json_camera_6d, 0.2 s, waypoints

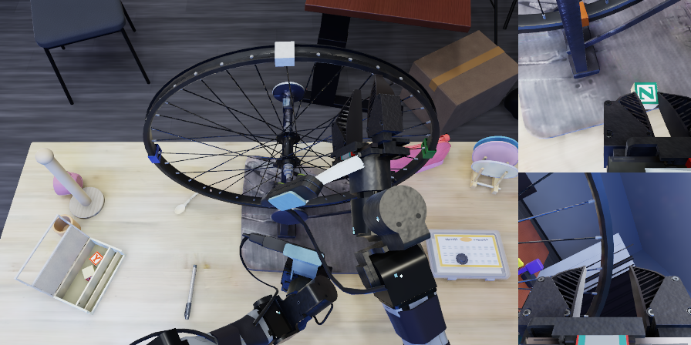R 153 -121 621, -2 -98 19, 32 -19 -93, 56. L 128 210 1026, 29 -42 86, 95 25 -20, 28. Camera 1117, -3 -48 -88
{"right": {"position": [0.153, -0.121, 0.621], "rotation": [-0.947, -0.039, -0.320, 0.322, -0.191, -0.927], "gripper": 0.056}, "left": {"position": [0.128, 0.210, 1.026], "rotation": [0.131, -0.874, -0.468, 0.948, 0.249, -0.199], "gripper": 0.028}}

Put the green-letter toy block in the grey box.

{"right": {"position": [0.153, -0.121, 0.621], "rotation": [-0.947, -0.040, -0.320, 0.321, -0.192, -0.927], "gripper": 0.056}, "left": {"position": [0.072, 0.216, 1.015], "rotation": [0.059, -0.898, -0.435, 0.980, 0.134, -0.144], "gripper": 0.024}}
